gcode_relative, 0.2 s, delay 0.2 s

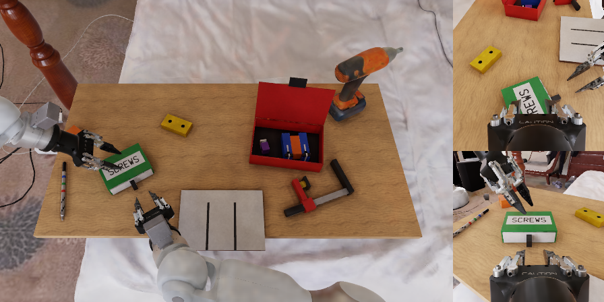R 466 231 174, 72 49 -49, 57 -82 0, 34. L 550 308 211, 14 -60 -79, -97 -22 0, 45. Camera 147 -7 987, 50 3 -87, 6 -100 -1

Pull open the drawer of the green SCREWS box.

T1 G91 G1 X1.4 Y6.7 Z-1.0 A0.2 B0.0 C0.0 S34.4
T2 G91 G1 X0.0 Y0.0 Z0.0 A0.0 B0.0 C0.0 S45.1
